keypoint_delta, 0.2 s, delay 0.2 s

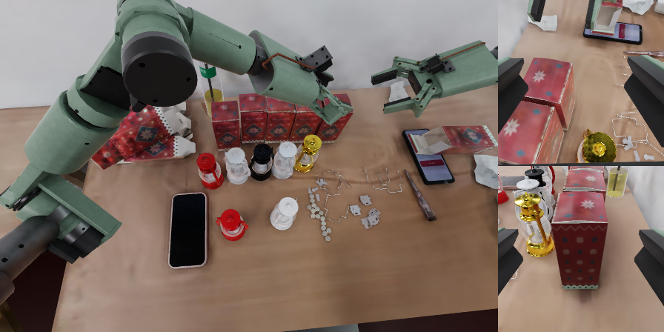R 290 393 367, -92 38 -7, -8 0 100, 71. L 163 329 305, 79 57 23, 29 -1 -96, 63. Camera 551, 0 90 43, 100 0 0

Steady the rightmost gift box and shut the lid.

done
